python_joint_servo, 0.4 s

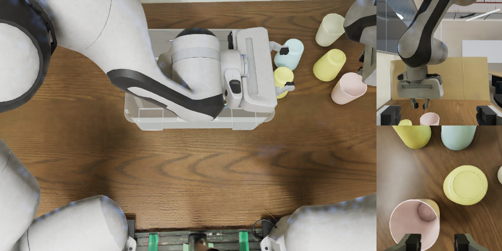R joints -14 18 -10 -131 4 142 -53, 465 -452 130, -11 4 -99, 94 -31 -12, 33. L joints 25 32 -62 -135 -113 128 -147, 382 -192 257, 4 -100 0, -100 -4 0, 78. Camera 30 38 891, 32 -1 -95, 0 -100 1
right.servo_j([-0.238, 0.319, -0.167, -2.289, 0.076, 2.481, -0.924])
right.gripper.move(0.033)
left.servo_j([0.429, 0.553, -1.074, -2.348, -1.975, 2.226, -2.571])
left.gripper.move(0.078)

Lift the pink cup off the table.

right.servo_j([-0.247, 0.402, -0.153, -2.290, 0.098, 2.562, -0.947])
right.gripper.move(0.030)
